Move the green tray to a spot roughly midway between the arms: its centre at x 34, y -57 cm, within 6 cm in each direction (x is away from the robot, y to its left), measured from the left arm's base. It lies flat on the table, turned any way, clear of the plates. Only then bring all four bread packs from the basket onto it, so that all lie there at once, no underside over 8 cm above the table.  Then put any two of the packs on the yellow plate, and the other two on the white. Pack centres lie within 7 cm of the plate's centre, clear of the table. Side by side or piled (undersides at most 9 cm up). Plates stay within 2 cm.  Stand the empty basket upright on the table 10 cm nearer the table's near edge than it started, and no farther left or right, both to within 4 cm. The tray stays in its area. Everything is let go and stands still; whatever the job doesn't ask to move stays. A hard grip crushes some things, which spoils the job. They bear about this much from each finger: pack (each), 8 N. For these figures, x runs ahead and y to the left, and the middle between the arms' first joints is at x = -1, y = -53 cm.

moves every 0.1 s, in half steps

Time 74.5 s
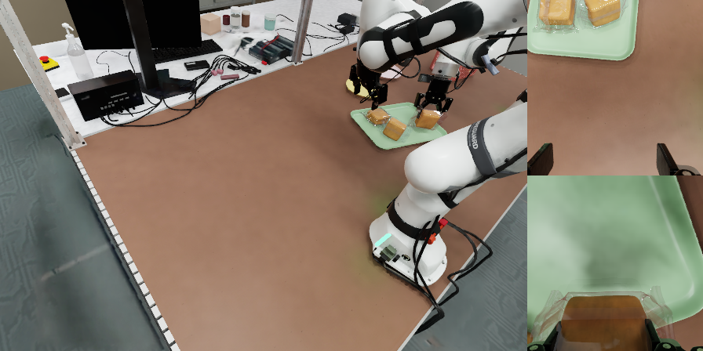C548 R696680504495591460599499486069e780540560 L600633456528595513543500410089e626522345

R489546493501506504500
R489530498503506503500
R486516503504504505500
R485510506504504505500
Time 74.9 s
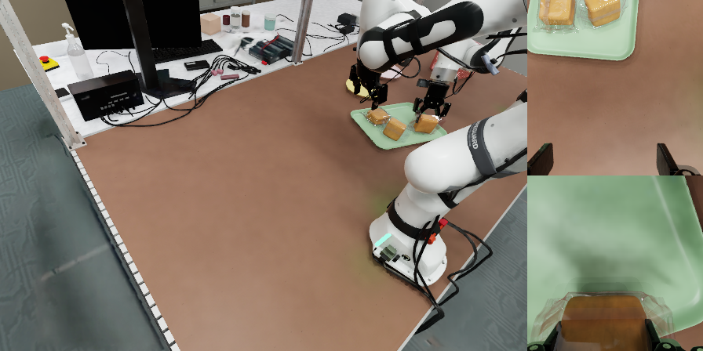C548 R697684502496591459599498485069e777542560 L600633456528595513543500410089e626522345

R486508508504504505500
R488508507504504505500
R491508505503504503500
R494506502
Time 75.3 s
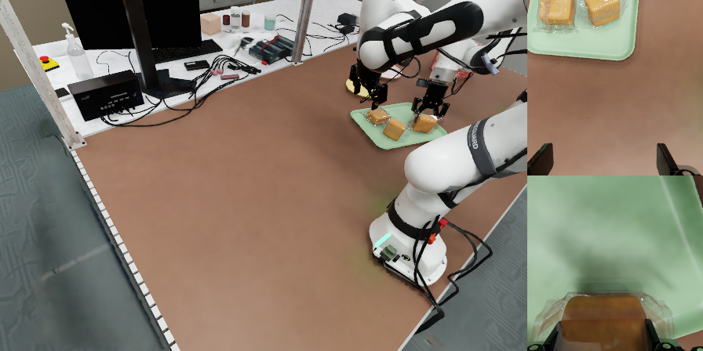C548 R695685503493592461599500484069e776543560 L600633456528595513543500410089e626522345

R498504501
hold
hold
hold
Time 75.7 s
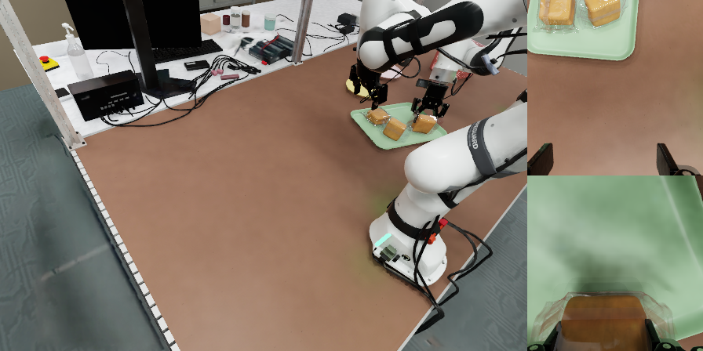C548 R695685503493592461599500483069e776543560 L600633456528595513543500410089e626522345

hold
R500500500500500500520
R500498500500500500520
R500498500500500500516
